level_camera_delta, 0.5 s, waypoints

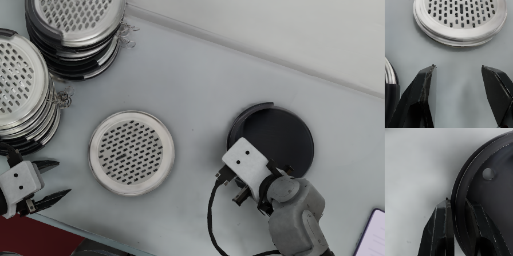R 84 953 89, -36 88 31, 68 3 73, 13. L -220 948 82, 72 59 35, 45 -1 -89, 44. Camera 991, 0 98 17, 100 0 0

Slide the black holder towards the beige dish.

R463502500502528499487 L500500500500500500501
